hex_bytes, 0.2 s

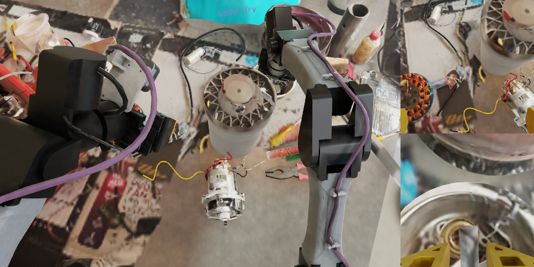R 199 735 554, 13 91 40, 95 0 -31, 22. L -104 465 276, 36 70 61, 86 0 -51, 84. Camera 784, -1 90 44, 100 2 0

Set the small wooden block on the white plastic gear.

87986572080F8357FFC4D800800800800800800185
